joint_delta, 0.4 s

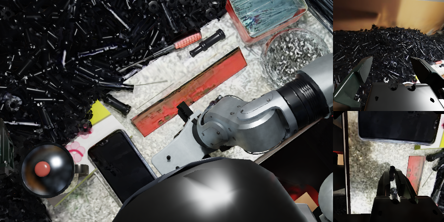R joints -59 -47 77 -39 16 61 27, 163 -35 31, 5 37 -93, 96 23 14, 10. L joints -14 23 39 -52 -19 76 -35, 287 219 195, 92 -23 -31, -23 -97 4, 82. Camera 114 14 725, 16 -8 -98, -44 -90 0

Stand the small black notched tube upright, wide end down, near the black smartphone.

R794335392531500085318490
